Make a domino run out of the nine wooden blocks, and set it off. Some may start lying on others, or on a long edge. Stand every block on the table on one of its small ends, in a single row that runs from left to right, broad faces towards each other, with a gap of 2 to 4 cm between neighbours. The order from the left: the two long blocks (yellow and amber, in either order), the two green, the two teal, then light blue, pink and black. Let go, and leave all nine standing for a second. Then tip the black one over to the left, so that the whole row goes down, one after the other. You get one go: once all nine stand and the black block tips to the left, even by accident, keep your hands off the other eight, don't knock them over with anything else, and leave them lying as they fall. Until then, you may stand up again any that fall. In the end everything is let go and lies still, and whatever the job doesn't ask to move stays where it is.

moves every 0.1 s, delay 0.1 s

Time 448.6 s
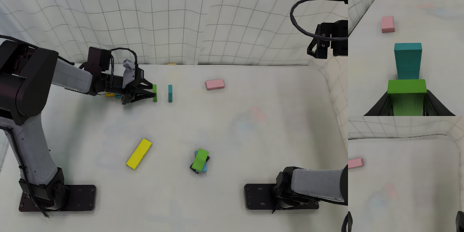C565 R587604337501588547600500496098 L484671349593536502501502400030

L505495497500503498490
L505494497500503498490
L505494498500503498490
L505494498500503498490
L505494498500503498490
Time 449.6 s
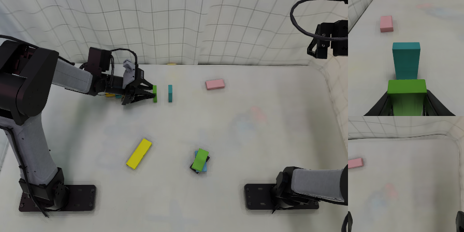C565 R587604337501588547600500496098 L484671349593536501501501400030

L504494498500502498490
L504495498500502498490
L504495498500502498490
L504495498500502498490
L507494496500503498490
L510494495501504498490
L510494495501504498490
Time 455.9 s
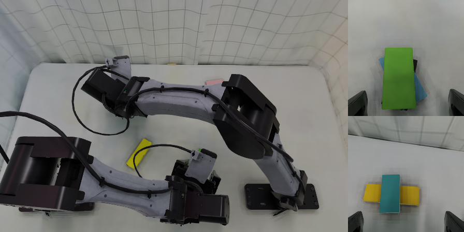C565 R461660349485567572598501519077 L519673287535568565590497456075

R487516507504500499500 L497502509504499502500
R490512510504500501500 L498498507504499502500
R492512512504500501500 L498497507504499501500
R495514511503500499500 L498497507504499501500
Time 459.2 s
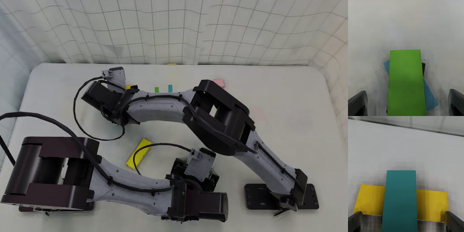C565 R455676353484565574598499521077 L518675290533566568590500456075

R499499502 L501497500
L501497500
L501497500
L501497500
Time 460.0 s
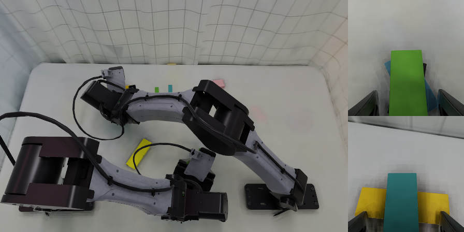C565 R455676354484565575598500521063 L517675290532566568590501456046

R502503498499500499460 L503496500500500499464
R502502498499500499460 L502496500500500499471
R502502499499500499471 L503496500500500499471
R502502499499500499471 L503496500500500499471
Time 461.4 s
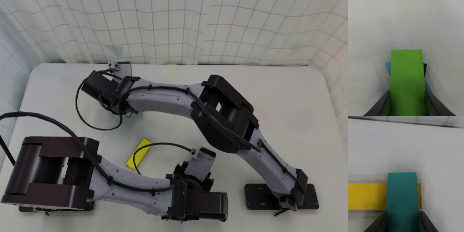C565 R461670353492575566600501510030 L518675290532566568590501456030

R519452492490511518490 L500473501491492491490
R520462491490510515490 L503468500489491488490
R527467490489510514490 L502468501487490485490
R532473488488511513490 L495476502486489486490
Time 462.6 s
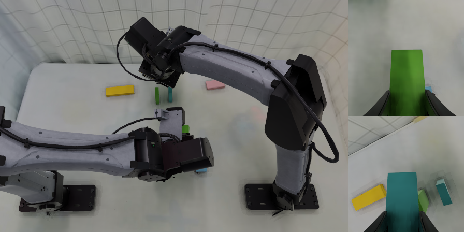C565 R490649352487589543589530465030 L504655303528579555595469496030

R520497486482514516490 L469505509479487489490
R518497486482514517490 L472506510479487490490
R517498486482514517490 L474508509479487490490
R515499485481514517490 L478509507479488489490
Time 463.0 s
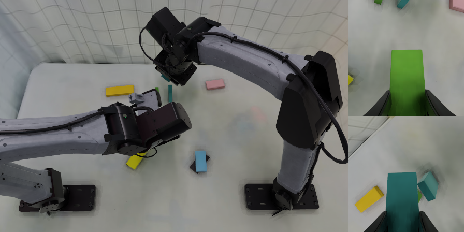C565 R498650352480593531577534446030 L494653312528584547590460519030

R513499485481514517490 L479509506479488489490
R511500485481514516490 L481509506479488488490
R511500484481514516490 L483509505479488487490
R510501485481514517490 L486509505478488487490
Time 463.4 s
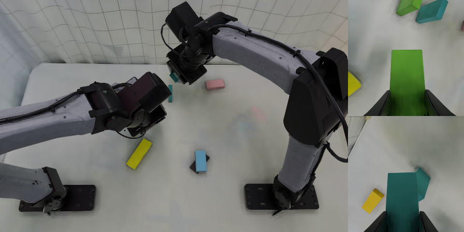C565 R504653352472594520562533428030 L486653320530587538580455541030

R509501485482514517490 L487510504478489487490
R507500486482514518490 L491508505478489486490
R506499486482514518490 L494507506479488485490
R505499486482514518490 L498507508479488484490
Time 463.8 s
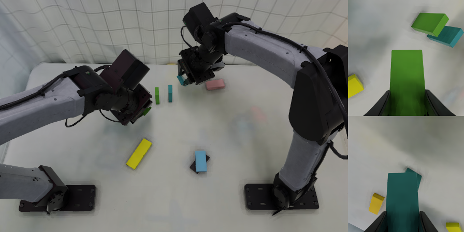C565 R509657351463592509544526414030 L478655326533590528566456561030

R504499485482514518490 L500506510479488484490
R503500484481514518490 L502505511479488484490
R503500483480514518490 L502504511479488484490
R501502483480514518490 L503504511480487483490
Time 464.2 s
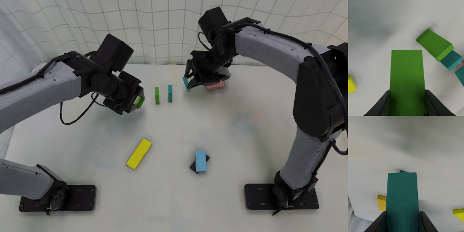C565 R512661350452587502526516405030 L474657332540590519550462578030

R500504483480514518490 L503504512480487483490
R493512484483511515490 L504504512480486483490
R486520485485508513490 L504504513480486483490
R484524484488504509490 L504504513480486483490
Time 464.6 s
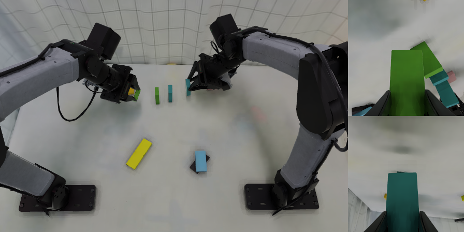C565 R513664350439580499511507401030 L471658339548587512532470590030

R487528481488502505490 L504505514479486483490
R494517485492501503490 L505506514479485482490
R497506490496500502490 L506507514479485482490
R497501490497499502490 L512511509483489485490
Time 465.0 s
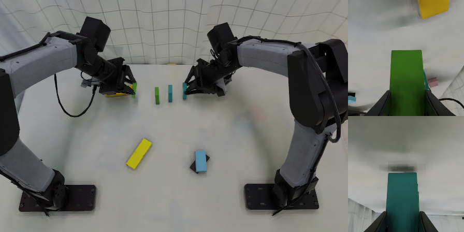C565 R511671350437577498506502400030 L469661346556583506513484598030

R497501490497499502490 L518513506488493487490
R497501490497499503490 L519514501491495490490
R497501490497499503490 L516513498491496491490
R496501490497499502490 L513512493491498493490
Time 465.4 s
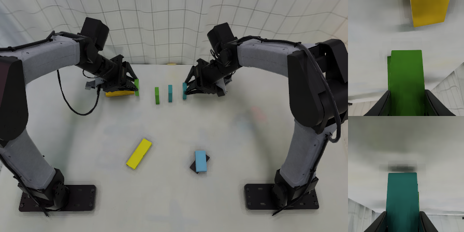C565 R511671350437577498506502400030 L470664351562578506502490599030

R496501489497499502490 L512514490491499494490
R496501490497499503490 L512514489492500495490
R497501490497499502490 L512516488493501495490
R497501490497499502490 L513518486492501496490
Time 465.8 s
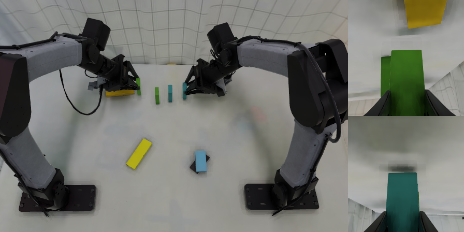C565 R511671350437577498506502400030 L471666353563577508500491600030

R496501490497499503490 L513519484492502496490
R496501490497499502490 L512517484492502496490
R496501490497499502490 L510514484492501496490
R497501490497499503490 L509512485492501496490
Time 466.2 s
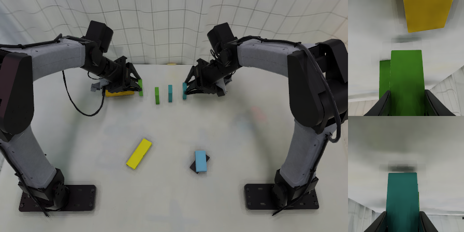C565 R511671350437577498506502400030 L473668353563577507500491600030

R497501490497499502490 L509511484492501496490
R496501490497499502490 L509511485493502496490
R496501490497499502490 L509511485493502496490
R497501490497499502490 L509510485493502496490
R497501490497499503490 L509511485493502496490
R497501490497499502490 L509510485493502496490
R496501490497499502490 L509511485493502496490
R496501490497499503490 L509510485493502496490
R497501490497499502490 L509510485493502496490
R497501490497499502490 L509511485493502496490
R496501490497499502490 L509511485493502496490
R496501490497499502490 L509511485493502496490
R497501490497499502490 L509510485493502496490
R497501490497499502490 L509511484493502496490
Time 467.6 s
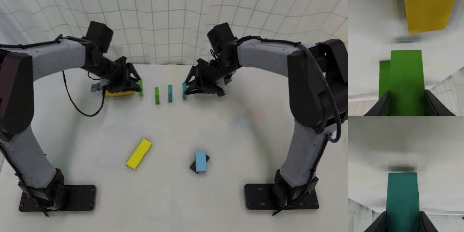C565 R511671350437577498506502400030 L473669352563577507499492600030

R497501490497499502490 L507508487494501497490
R497501490497499502490 L506506490495501497490
R497501490497499502490 L506505491495501497490
R497501490497499502490 L506505491495501497490
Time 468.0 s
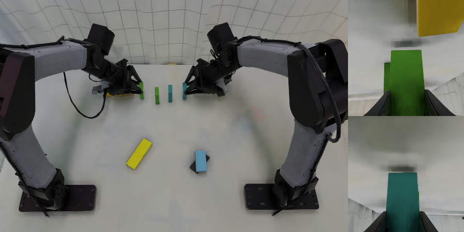C565 R511671350437577498506502400030 L473670351564577505500494600030

R497501491498499502490 L506505491495501497490
R497499494 L506505491496501497490
R498497497 L506505491496501497490
R498497499 L505505491496501497490
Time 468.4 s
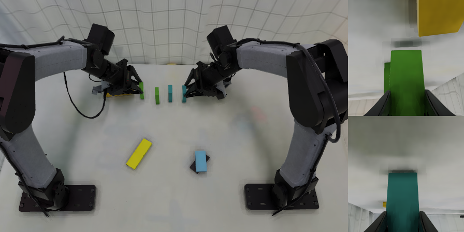C565 R511672348436577496506500400030 L473670351564577505500494600030

R498497499 L505505491495501497490
R498497499 L505505491495501497490
R497498496 L508508487494502496490
R495500494500498501490 L511511483493502495490
R495500494 L512513481493502495490
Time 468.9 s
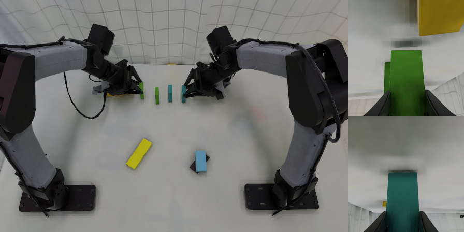C565 R510672347436577496506500400030 L474670351565576505500494600030

R496498496 L511512481492502496490
R498498498500499501530 L509508485493501497529
R500497499500500501530 L507506489494501497529
R500496501501500500523 L505505490495501497523
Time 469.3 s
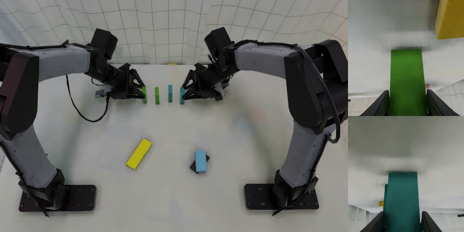C565 R509672346436576495508499400046 L475672348566575502501496600046

R501496501 L505505490495501497500
R507478504502500500500 L497485494497501497500
R514460507503499500500 L490464497499501497500
R512453508510496498500 L481455503502500500500
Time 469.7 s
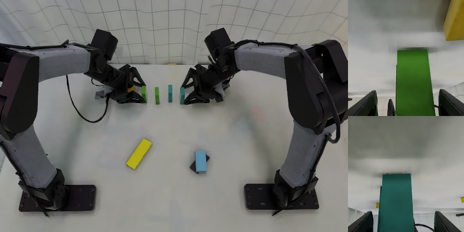C565 R511672344437577491508494400058 L474672346565576498501502600057

R508451513518493498500 L476448515509499502500
R508460506519492495500 L472454516509498506500
R507474506515494495500 L480471511507499505500
R507483502515493493500 L475482513506499508500
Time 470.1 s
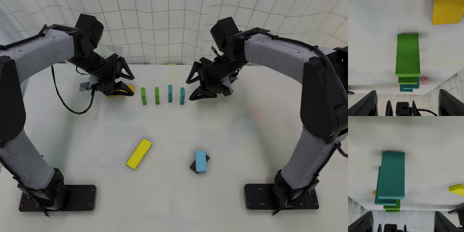C565 R514662343440579493512501401058 L467659348561579500499501600057

R506488495514491491500 L467486512503498511500
R507489488515490490500 L459487515503496514500
R508490485516489489518 L456493517504496516519
R510493483515489488518 L455500516503496517519
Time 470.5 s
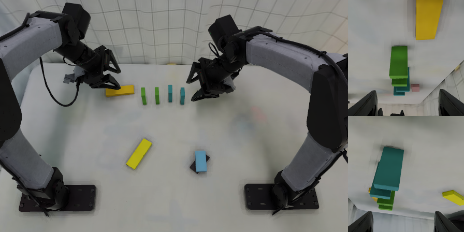C565 R514659340446584497521510403063 L456655351551586503495500600062

R510494485514490488509 L458505514501496517509
R510495485515490487500 L469520512500497513500
R511495483516489486500 L480535509499498510500
R511495486514491488500 L489535505498498507500
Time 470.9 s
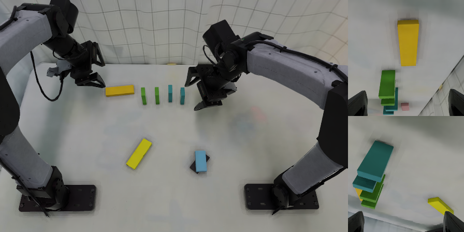C565 R514657334454589501534518408076 L445657355538592507491496599075

R512495486516490487500 L495535496495499504500
R512496483517489486500 L501532495496499501500
R512496479519487484500 L502523495496499500500
R513496480520487484500 L500516493495499500500
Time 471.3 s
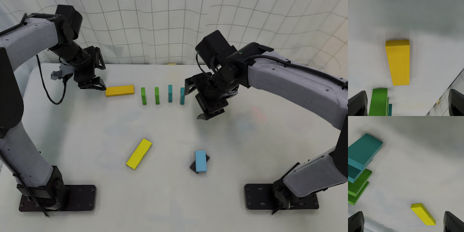C565 R515656326463593507547525415076 L443665357534594508490495599075

R514497481520488483500 L500510494496499500500
R514498482520488483500 L500509495497499500500
R515498483521488483500 L500509495497499500500
R515498484521488483500 L500509495497499500500
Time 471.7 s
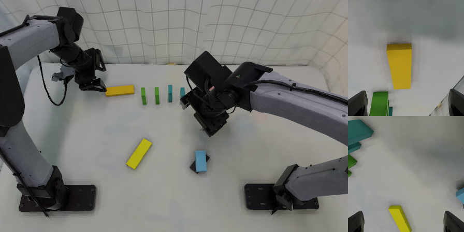C565 R515655317474595517564530429076 L443667357534594507490496599075

R516498485522488482500 L500509495497499500500
R515498486522489483500 L500509494497499500500
R515498487523489483500 L500507495497499500500
R514497488523489484500 L500504497
